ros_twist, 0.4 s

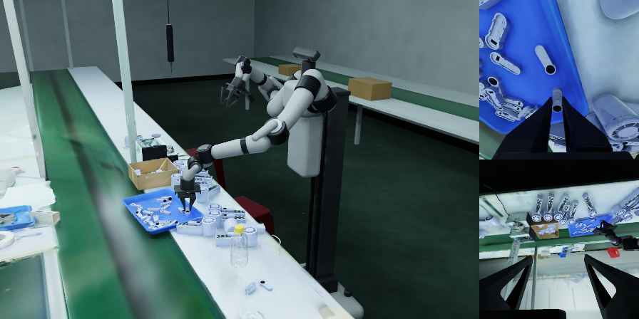R 278 -249 370, 58 5 -82, -2 100 4, 89. L 560 120 44, 4 -2 -100, -99 15 -4, 17. Camera 902 1708 841, -31 -89 -34, -94 33 0

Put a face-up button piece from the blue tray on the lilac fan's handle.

right_twist: {linear: {x: 0.000, y: 0.000, z: 0.000}, angular: {x: 0.00, y: 0.00, z: 0.00}}
right_gripper: {position: 0.089}
left_twist: {linear: {x: -0.149, y: -0.170, z: 0.108}, angular: {x: 0.00, y: 0.00, z: -0.01}}
left_gripper: {position: 0.012}
